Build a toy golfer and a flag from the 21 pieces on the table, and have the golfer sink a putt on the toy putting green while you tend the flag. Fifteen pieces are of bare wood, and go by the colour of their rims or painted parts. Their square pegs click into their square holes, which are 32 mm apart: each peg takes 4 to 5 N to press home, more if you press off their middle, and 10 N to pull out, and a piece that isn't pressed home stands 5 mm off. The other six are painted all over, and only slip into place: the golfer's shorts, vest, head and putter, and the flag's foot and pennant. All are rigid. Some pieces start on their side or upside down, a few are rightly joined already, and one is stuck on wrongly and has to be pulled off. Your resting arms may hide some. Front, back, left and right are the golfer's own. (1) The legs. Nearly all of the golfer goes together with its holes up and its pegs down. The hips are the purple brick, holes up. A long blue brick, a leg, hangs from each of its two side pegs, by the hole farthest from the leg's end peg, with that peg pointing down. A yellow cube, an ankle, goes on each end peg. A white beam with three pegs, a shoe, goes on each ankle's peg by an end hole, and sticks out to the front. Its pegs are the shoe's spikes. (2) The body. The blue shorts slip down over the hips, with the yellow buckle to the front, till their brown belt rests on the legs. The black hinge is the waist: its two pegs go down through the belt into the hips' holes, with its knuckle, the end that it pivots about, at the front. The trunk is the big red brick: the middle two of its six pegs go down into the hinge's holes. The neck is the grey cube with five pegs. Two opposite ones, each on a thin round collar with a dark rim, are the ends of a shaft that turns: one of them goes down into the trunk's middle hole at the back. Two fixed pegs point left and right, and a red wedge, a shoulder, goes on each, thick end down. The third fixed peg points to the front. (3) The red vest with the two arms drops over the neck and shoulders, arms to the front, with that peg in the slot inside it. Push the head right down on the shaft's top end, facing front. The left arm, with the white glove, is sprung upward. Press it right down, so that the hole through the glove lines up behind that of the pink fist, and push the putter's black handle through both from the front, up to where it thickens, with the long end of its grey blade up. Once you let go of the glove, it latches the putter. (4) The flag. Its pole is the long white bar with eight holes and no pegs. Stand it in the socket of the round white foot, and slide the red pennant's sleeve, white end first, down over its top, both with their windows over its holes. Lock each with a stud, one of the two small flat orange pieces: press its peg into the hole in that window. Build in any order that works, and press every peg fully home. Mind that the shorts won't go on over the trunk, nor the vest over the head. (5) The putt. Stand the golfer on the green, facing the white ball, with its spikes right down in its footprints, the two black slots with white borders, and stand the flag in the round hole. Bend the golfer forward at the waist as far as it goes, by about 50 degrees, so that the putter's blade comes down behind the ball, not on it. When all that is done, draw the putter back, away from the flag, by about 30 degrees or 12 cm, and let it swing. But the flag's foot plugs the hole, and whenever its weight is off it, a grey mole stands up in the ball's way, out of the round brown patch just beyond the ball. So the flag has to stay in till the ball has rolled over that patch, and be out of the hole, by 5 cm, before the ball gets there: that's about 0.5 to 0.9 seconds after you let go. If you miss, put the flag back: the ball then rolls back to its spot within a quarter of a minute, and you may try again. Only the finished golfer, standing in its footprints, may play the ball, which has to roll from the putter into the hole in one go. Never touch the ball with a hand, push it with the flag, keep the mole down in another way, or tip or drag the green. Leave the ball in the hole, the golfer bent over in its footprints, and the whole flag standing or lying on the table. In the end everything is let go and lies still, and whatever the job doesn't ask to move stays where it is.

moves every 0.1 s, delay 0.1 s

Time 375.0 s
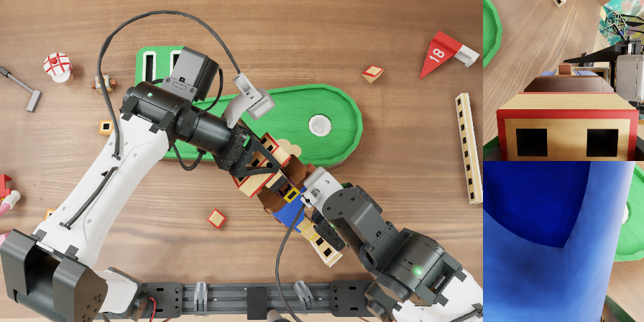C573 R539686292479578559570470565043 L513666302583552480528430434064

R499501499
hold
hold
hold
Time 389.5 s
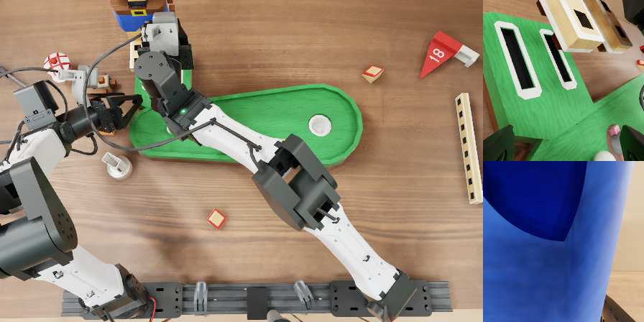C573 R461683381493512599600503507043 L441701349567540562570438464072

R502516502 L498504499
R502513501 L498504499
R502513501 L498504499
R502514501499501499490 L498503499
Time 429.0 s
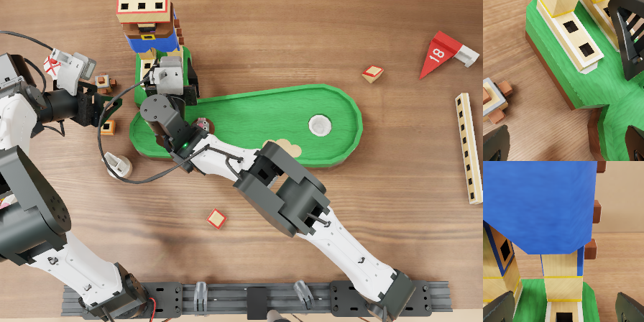C573 R461702371496512599600503504067 L426703353553570547581475447079

R504491498 L481505531501518523500
R504491498 L481506528500520523500
R504492498 L482507524499521522500
R504492498 L483507522499522522500
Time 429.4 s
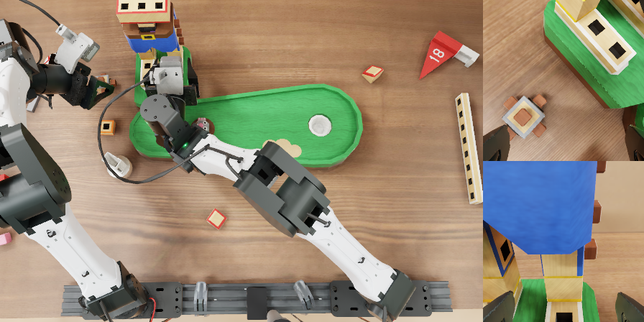C573 R461702371496512599600503504067 L420703362546581536574488433079

R504492498 L485508518499523521500
R504492498 L487509514499524521500
R504492498 L488510510498524520500
R503492499 L488511506497525519500
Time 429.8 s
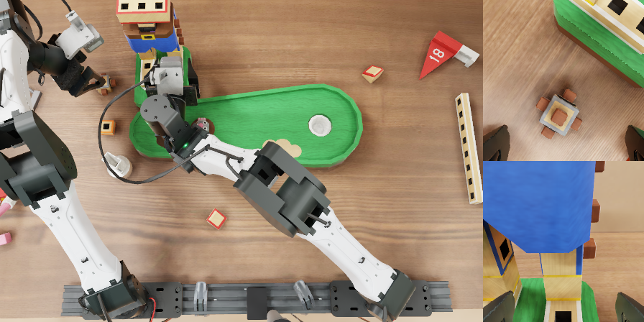C573 R462702370496513599600503504067 L416704366537590524559497419079

R501494500 L490513503497524517500
R500498500 L491516501497523515500
L495517500497517511500
L498516501498512508500
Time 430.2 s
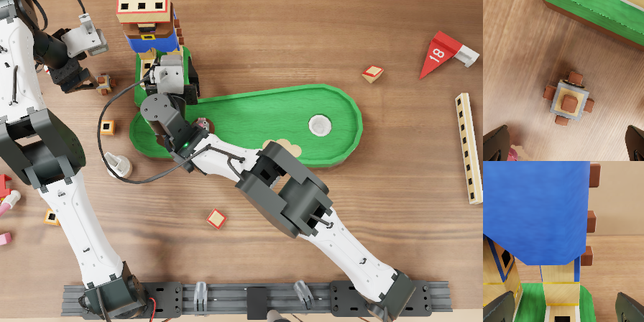C573 R462700370496512599600503504067 L413707367529595514541501409079

L501515500498508506500
L502513500498506504500
R500501500 L503515499498505503500
R500501500 L504516499497505502500
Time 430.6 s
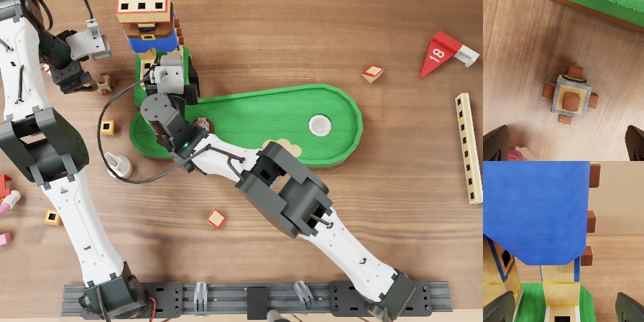C573 R462700370496512599600503504067 L413709367526596512535503406079

L504514497497504502500
L504510498498503501500
L504509497497502501500
L503506498
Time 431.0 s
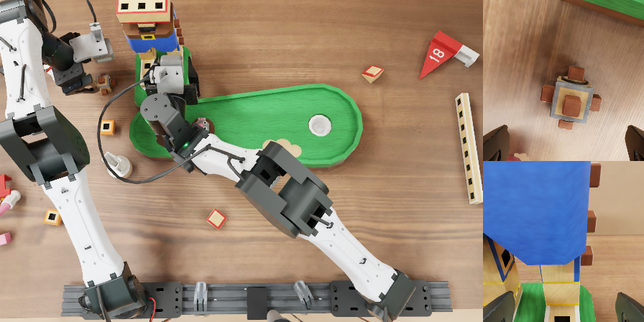C573 R462700370496512599600503504067 L413711367525596511534502406079

L503506498
L504506499
L504506498
L504506498
L504505498
L504505499
L504505499
L504505499
L503505499
L504505499
L504505499
L503505499
L503505499
L503505499
L503505499
L503505499
L504505499
L504505499
L503505499
L504505499
L503505499
L506513499498500500500
L509520499498499500500
L511521497497498500500
L511512498
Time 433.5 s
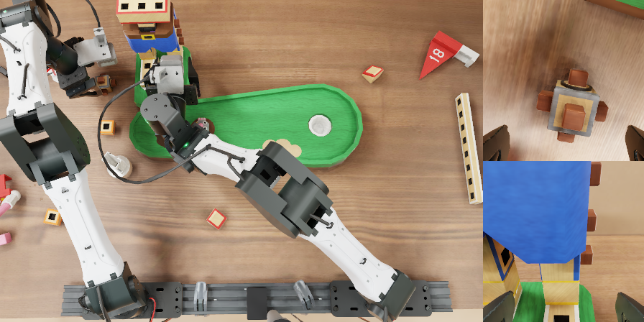C573 R462700370496512599600502504067 L414719366526596508533499406079

L508502501
L506498502
L505497501
L505497502
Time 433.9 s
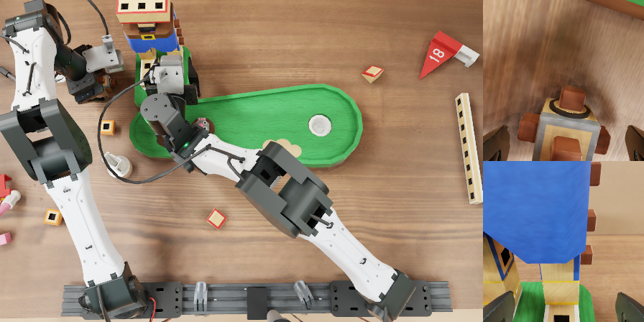C573 R462700370496512599600502504067 L416723366526596507534498406079

L505498501
L505496501
L504496501
L504496501500500501500
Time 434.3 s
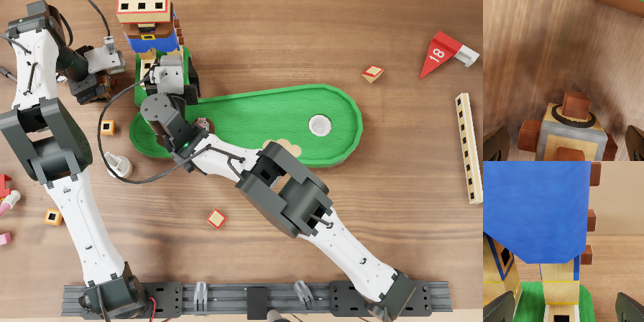C573 R462700370496512599600502504067 L416724367525596508534499406079

L504496501
L504496501
L504496502
L504496501
L504496501
L504496501
L504496501
L504496501
L504496501
L504496501
L504496501
L503496501
L503496501
L502496501
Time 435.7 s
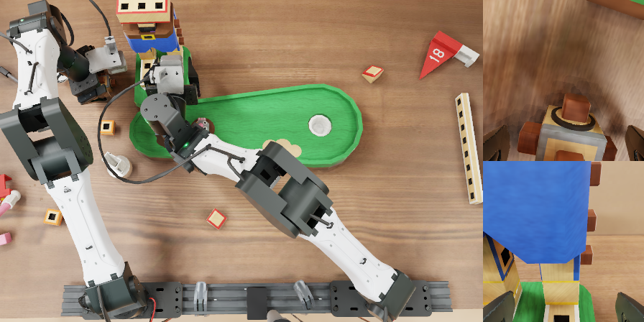C573 R462700370496512599600502504067 L417724367525596508534499406079

L501496501
L500496500
L500496501
L500493501501499501500
L501490501502498501500
L501492501
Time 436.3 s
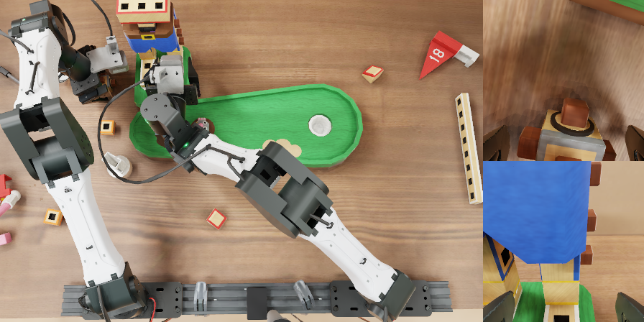C573 R462700370496512599600502504067 L417724367525596508534499406079

L501494501501500501500
L500494500
L500494501
L500494502
L500494502
L500493502
L500493502
L500494502
L500494502
L500494502
L500493501
L500494502
L500494502
L500493502
L500494502
L500494502
L500493502
L500494502
L500494502
L500494502
L500494502
L500494502
L500493502
L500493502
L500494502
L500493502
L499491502
L499488502502500501500
L499491502
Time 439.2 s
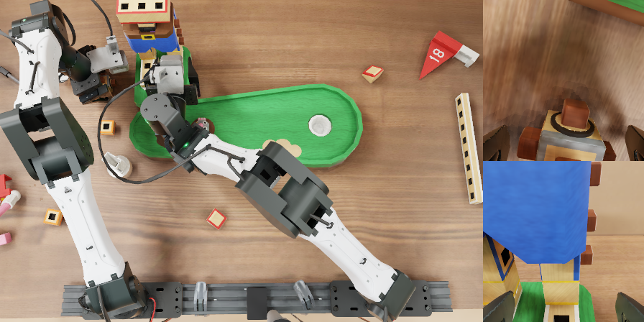C573 R462700370496512599600502504067 L417724367525597508534499406079

L499493502
L500493501
L500493500
L500493500
L500493500
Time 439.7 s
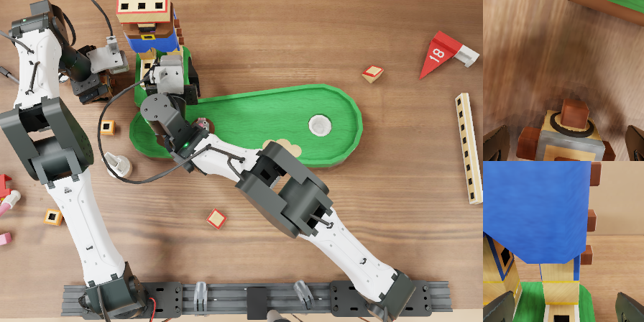C573 R462700370496512599600502504067 L417724367525597508534499406079

L500493500
L500493500
L500493501
L500493501
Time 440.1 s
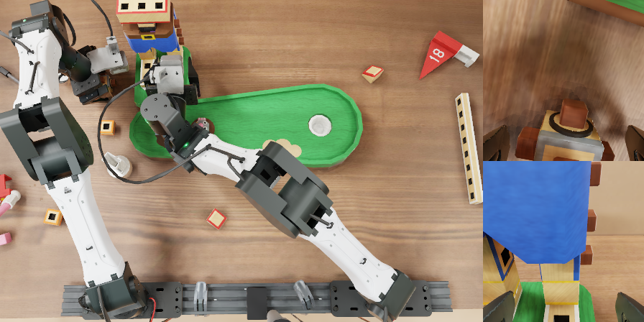C573 R462700370496512599600502504067 L417724367525597509534500406079

L500493501
L500493501
L500493501
L500493501
L500493501
L500495501
L499497500
hold
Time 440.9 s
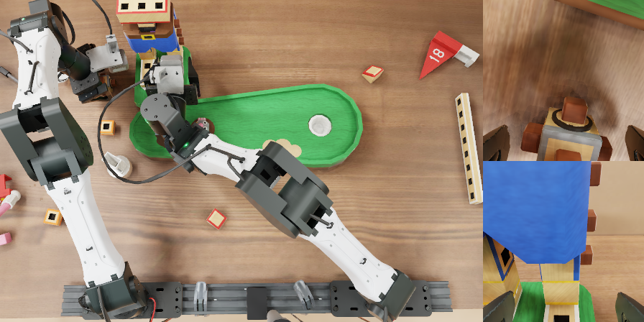C573 R462700370496512599600502504067 L417723367524597510534501406079

hold
hold
L500500500499500500463
L500500500499500500463
L499500501500500500483
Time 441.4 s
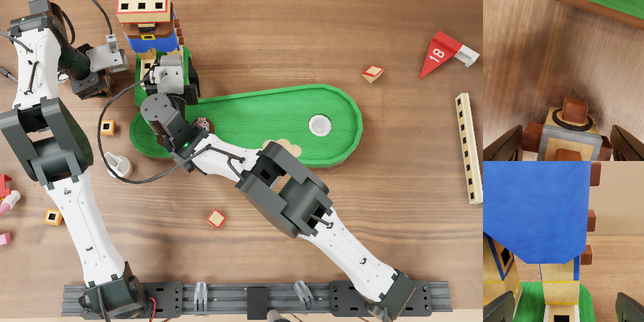C573 R462700370496512599600502504067 L417723367524597510534501406055

L499500501500500500488
L499500501500500500488
L499500501500500500488
R505497493498499501500 L499485502501500500490
R510493486497497504500 L500471503502500500490
R514488481496495507500 L503471501504501499490
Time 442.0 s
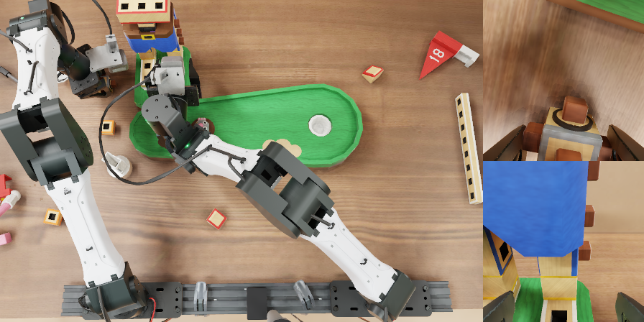C573 R464701368495515599600501505067 L418719366525597508534499406055

R513483480495494510500 L507479496504502497490
R514483478495493511494 L514485484503504495490
R515487477494493511494 L519489477504506494490
R516491476493493511494 L523490471505507493490
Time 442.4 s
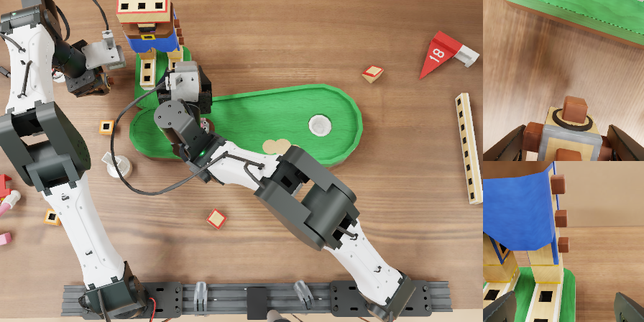C573 R470695360487520597599509511062 L420714362526596510533501406055

R516493477492493511500 L526489467506508493490
R511495484494495509500 L521491475505507494490
R511495487495496510500 L523492475505507493490
R514497486494496509500 L525495473506508492490
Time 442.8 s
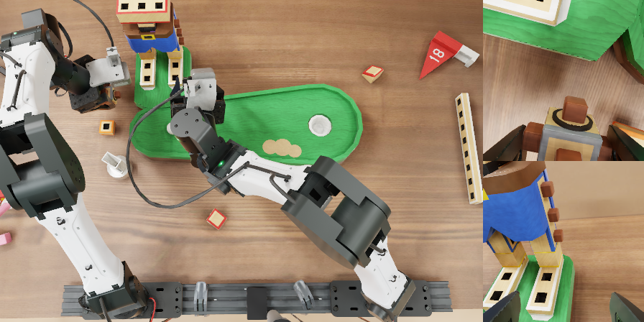C573 R474691353479524595597518517059 L426710353530594515528506404054

R515498485494496508500 L526495470505508492490
R515493485494495509500 L530491472507510491490
R515492483494495509500 L533490473509511490490
R514495484494495508500 L533492475508511490490
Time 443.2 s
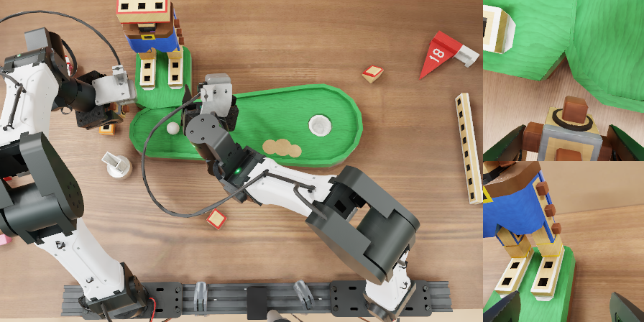C573 R480688347472528592594526520059 L433708342537591518522510403054

R514495482493495509500 L537490481509512489490
R515496479492494509500 L542488487511513487490
R512498483494495508500 L537490491509512488490
R511495482494495509500 L539488495509513487490
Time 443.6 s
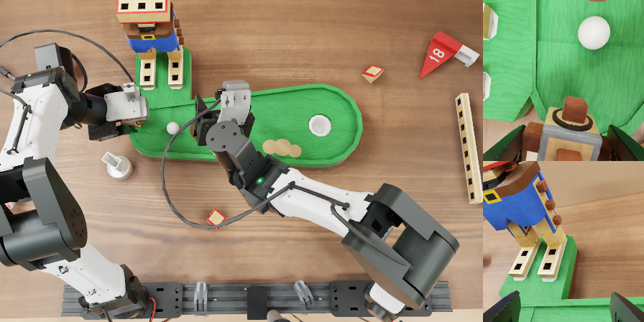C573 R485684340465531588591535524059 L444703337547586522512518402054

R513498480493494508500 L542486498511514487490
R512499483493495507500 L538488498510512488490
R511496483493495508500 L540486497510513487490
R512497480492494508500 L541485497510514485490
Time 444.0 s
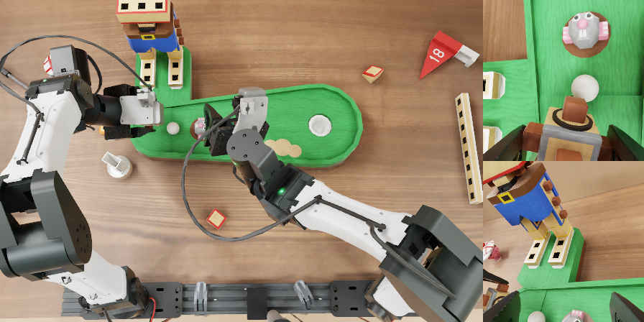C573 R489681333457533584586543527059 L455699337557578525503528404054

R511500482493495507500 L538488496508513487490
R510497483494495507500 L540486496509513486490
R511500481493494507500 L542484496511513486490
R511502484493495506500 L537486495509512487490
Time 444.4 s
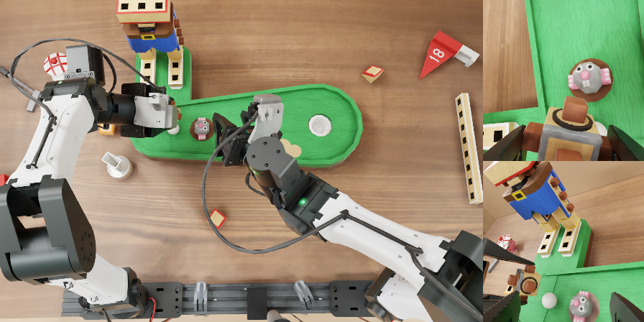C573 R494678326450534580581550529059 L466695338568569525494539408054

R508501486493495506500 L538485494508513486490
R506503487493495505500 L540485495509514485490
R505505489494496504500 L537487494508513487490
R502505493495496504500 L538486492507513486490
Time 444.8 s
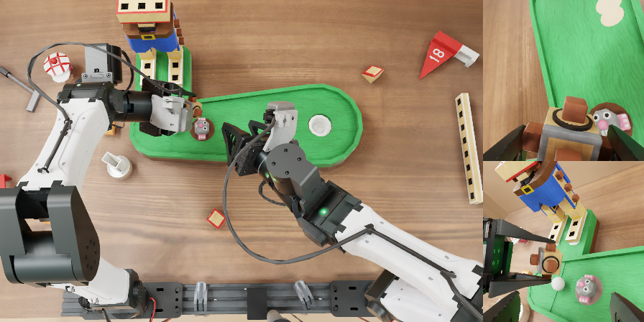C573 R497676321444534576576557531059 L478690337578559523487550414054

R500507497495497503500 L537485492507512486490
R499510499495498502500 L535486492506512487490
R494510504495498501500 L523491491502508490490
R490509510496498501500 L511496493499505493490
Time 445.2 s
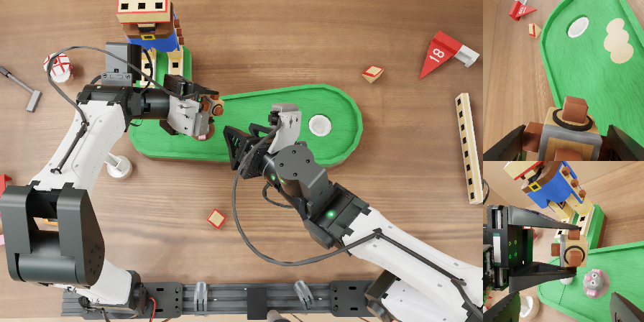C573 R497675320441534573573560532059 L487686337584550519483559421054

R491508511497499501500 L505500495497502495490
R489509513 L503501496498502496490
R488503515 L503501496498502497490
R488504515 L503502496498501497490
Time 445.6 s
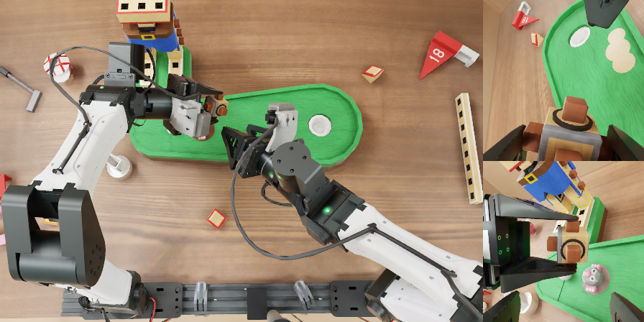C573 R496678321440536571573561531059 L489685336586548518483560422054

R489504515 L503502497498501497490
R489503515500500501500 L502502496498501497490
R490503515 L502501496498501497490
R490503515 L503501496498501497490
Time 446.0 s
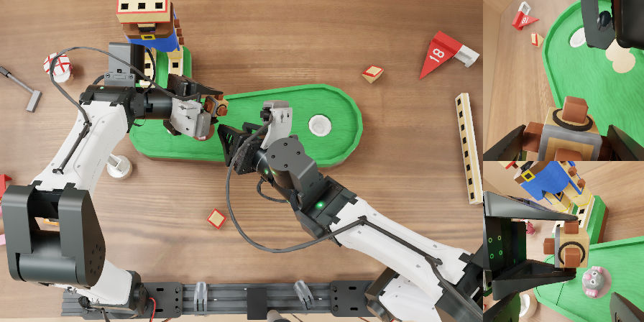C573 R494680323440536571573561531059 L489685336586548518483560422054

R491502513 L502501497498501497490
R492500512 L502502497498501497490
R493499510 L503502497498501497490
R494498510 L503502497498501497490
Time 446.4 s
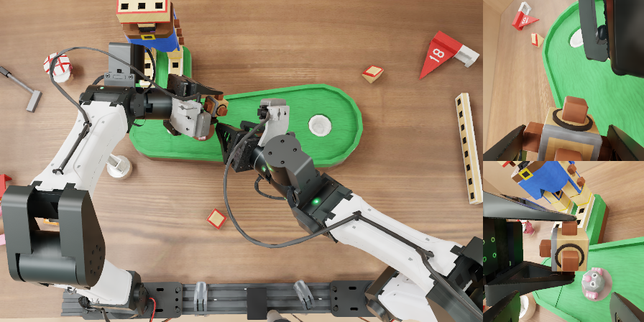C573 R493681324439536571573561531059 L489685337586548518483561422054

R494499510 L502502496497501497490
R494499510 L502502496497501497490
R494499510 L503502496497501497490
R494499510 L502502496497501497490
R494499510 L502502496497501497490
R496500507 L503502496497501497490
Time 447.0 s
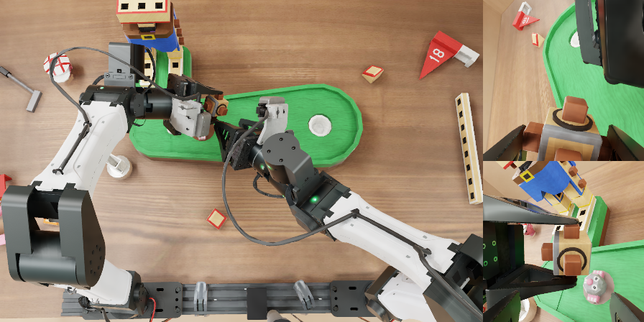C573 R492681326439536571573561531059 L489684337586547518483561422054

R498500504 L503502496497501497490
R498499503 L502502496497501497490
R498499503 L502502496497501497490
R499500502 L502502496497501497490
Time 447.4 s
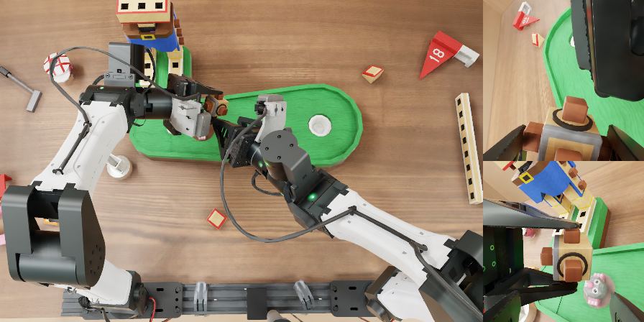C573 R492681326439536571573561531059 L489684337586547518483561422054

R499500502 L503502496497501497490
R499500502 L502502496497501497490
L502503496497501498490
L502503497498501498490
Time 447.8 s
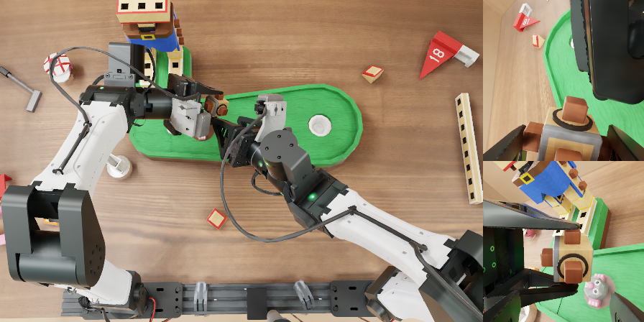C573 R492681326439536571573561531059 L489684336586547518483561422054

L502503497498501498490
L502503497498501498490
L502503497497501498490
L502503497498501498490
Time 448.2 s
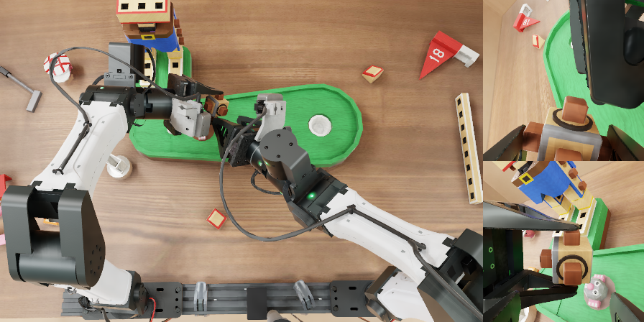C573 R492681327439536571573561531059 L489684336587547518483561422054

L501503497
L501504498
L501503498
L501503498
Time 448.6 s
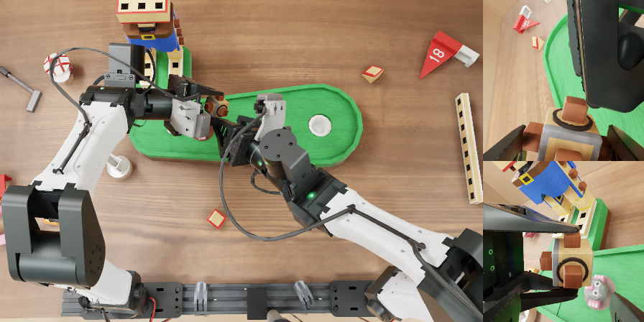C573 R492681327439536571573561531059 L489684336587546517483560422054

R498506499503503501500 L501503499
R497512498505506501500 L501503499
R501521496503507499500 L501503499
R503529495503509498500 L501503499
R503526497505510500500 L501503499
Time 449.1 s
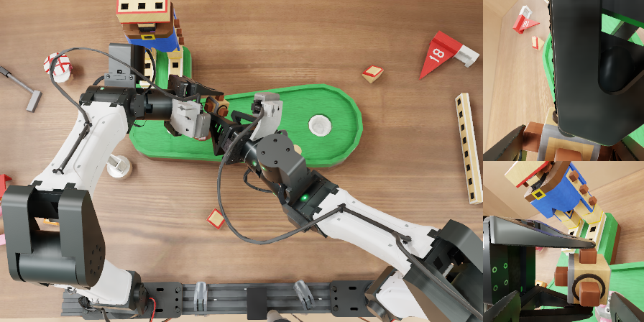C573 R489679329440525576570563534059 L489684336587546517484560422054

R504524497503509499500 L501503499
R507519499500507497500 L500503499
R507509501499505498500 L500503500
R505506500500503499500 L500503500
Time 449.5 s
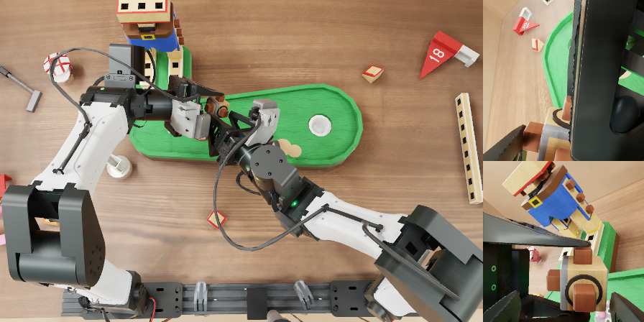C573 R488682330444519581570563533059 L489684335588545517484560422054

R504506499 L500502501
R504507498 L500503501
R504508497498502497500 L500502501
R504508497498502498500 L500502501
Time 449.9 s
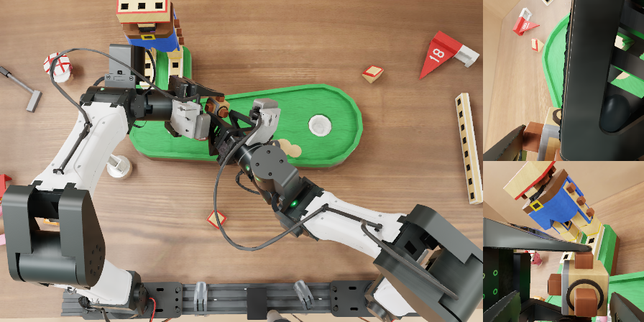C573 R488681330445518581570564533059 L489684335588545517484560422054

R504507498499502498500 L500502501
R504507498499502498500 L500502501
R504507498499502498500 L500502501
R504507498499502498500 L500502501
R504507497499502498500 L500502501
R504507498 L500502501
R503507497 L500502501
R502507496
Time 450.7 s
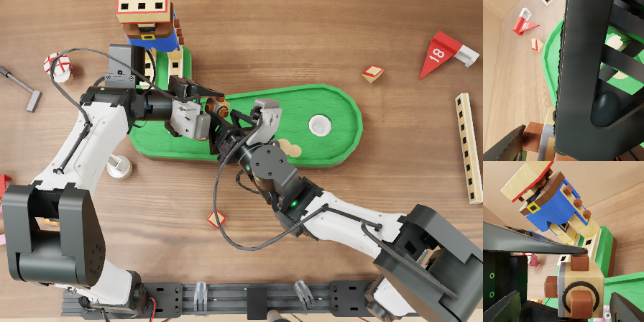C573 R489681330446518582570564532059 L489685335588545516484560422054

R502507496
R502507496
R502507496
R502507496
R501507496
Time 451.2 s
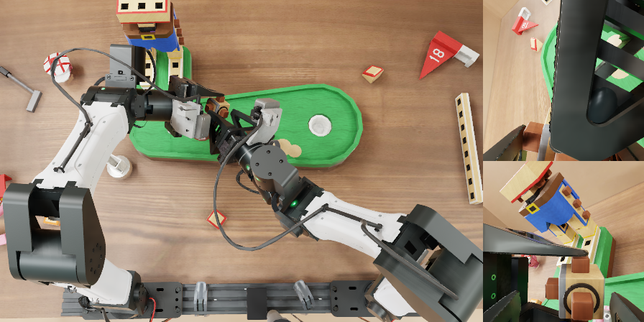C573 R489682330446518582571563532059 L489685335588546516484560421054

R501505497
R500503497
R500503498
R500503498
R500503498
R500503498
R500503498
R496504504499499499500
R492505509
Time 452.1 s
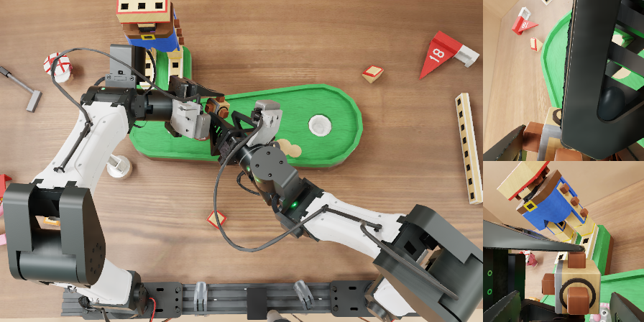C573 R489682330447519582571563531059 L489685335588546516484559421054

R489504512498499499500
R489496511
R489490511
R490492511
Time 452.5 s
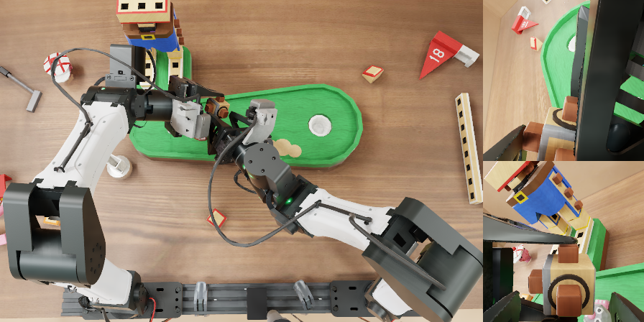C573 R487686332447523582573562530059 L489685336587546516484559421054

R490495512
R491494511
R493496507 L501498499
R494498503 L501498499
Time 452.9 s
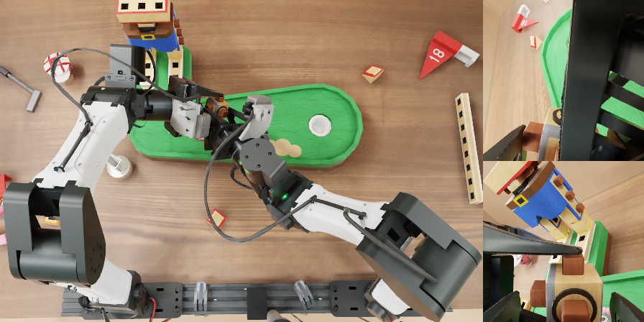C573 R486686334448522582573562529059 L489685336587546517484559421054

R495499502 L501498499
R495499502 L501497499
R496499502 L501498499
R496499502 L501498499
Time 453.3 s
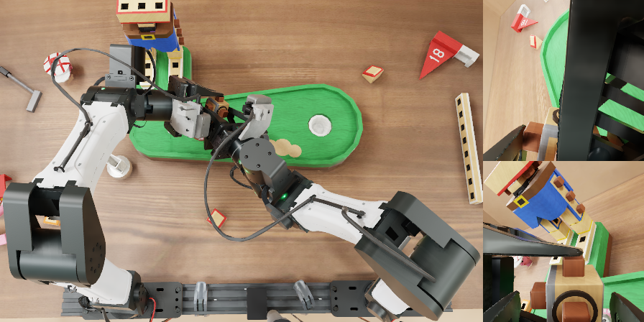C573 R486686334448522582572563529059 L489685336587546517484559421054

R496499502 L501498499
R496499502 L501498499
R497499502 L501498499
R496499502 L501498499
R496499501 L501498499
R496499501 L501498499
R496499501 L501498499
R496499501 L501498499
R496499501 L501498499
R496499501 L501498499
R496499500 L501498499
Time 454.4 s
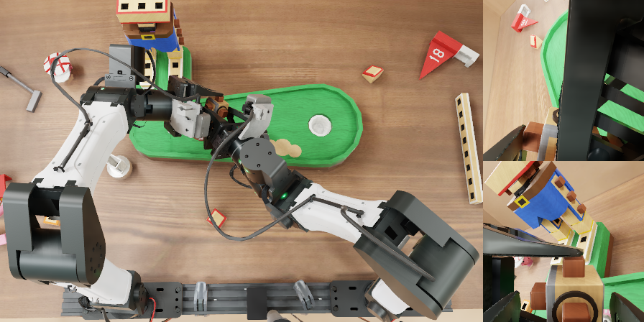C573 R486686334447521582572563530059 L489685336587546517484559421054

R497499500 L502498499
R497499500 L502498499
R497499501 L502498499
R497499500 L502498499
R497499500 L502498499
R497499500 L502498499
R497499500 L502498499
R497499500 L501498499
R497499501 L501498499
R498499501 L501498499
R498500500
hold
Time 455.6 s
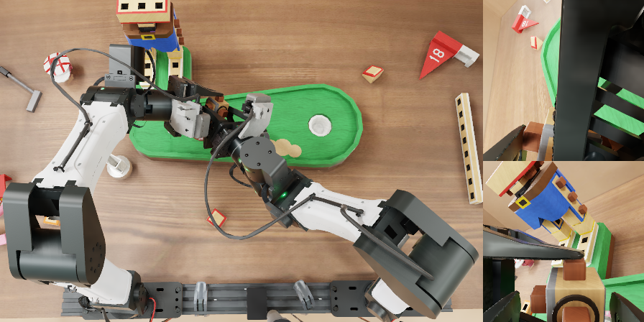C573 R485685334447521582571563530059 L489685336587546517484560421054

hold
R497500502
R496499503
R498501503
R500502501
R500503500
